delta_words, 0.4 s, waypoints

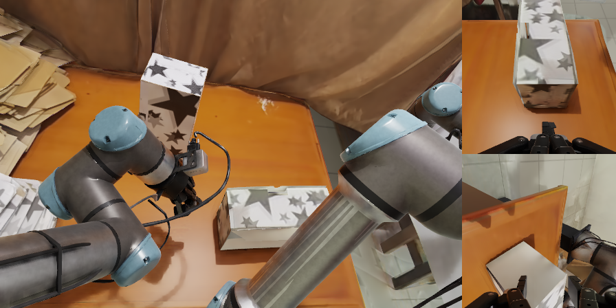R 522 695 457, -50 61 -62, 4 -69 -72, 53. L 88 693 372, 54 84 8, 9 3 -100, 0. Camera 855, 19 78 59, 97 -24 0

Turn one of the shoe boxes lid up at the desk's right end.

R left 5 down 20 away 1 tipnear 1 ccw 3 tipleft 1 close 1 L right 18 down 21 tipnear 1 ccw 3 tipright 2
